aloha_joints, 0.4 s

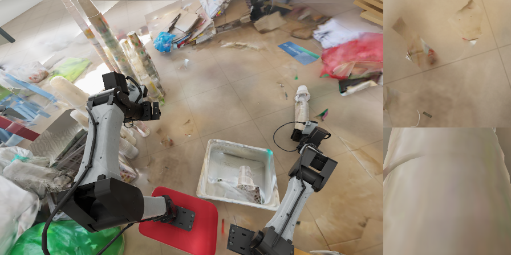R joints -24 187 134 15 -18 -11, 627 -388 36, 81 -2 -59, -5 -100 -2, 65. L joints 30 87 85 -61 6 11, 321 335 465, 44 13 -89, 29 -96 0, 98. Camera 57 -28 948, 43 29 -86, 29 -94 -17
[0.518, 1.519, 1.484, -1.073, 0.104, 0.199, 1.00, -0.414, 3.258, 2.336, 0.263, -0.306, -0.200, 0.66]

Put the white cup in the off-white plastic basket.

[0.518, 1.519, 1.484, -1.073, 0.104, 0.199, 1.00, -0.414, 3.257, 2.358, 0.218, -0.304, -0.208, 0.25]
